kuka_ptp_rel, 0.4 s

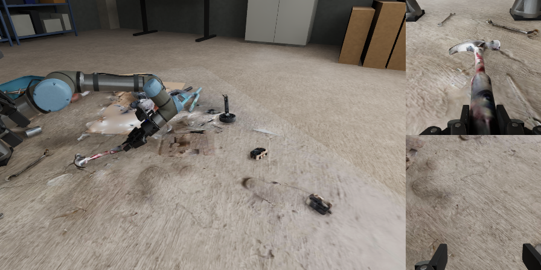R joints -72 -54 -112 -77 82 14, 378 -366 424, 48 0 -88, 3 -100 2, 88. L joints -96 -156 -31 -140 82 175, 590 77 76, -85 -3 -53, -4 100 0, 35. Camera 561 -932 688, 33 80 -50, 93 -38 0

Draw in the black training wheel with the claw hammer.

L: PTP_REL {A1 4.46, A2 4.02, A3 -6.45, A4 3.74, A5 -9.23, A6 -6.46}
L: GRIP(0.0)
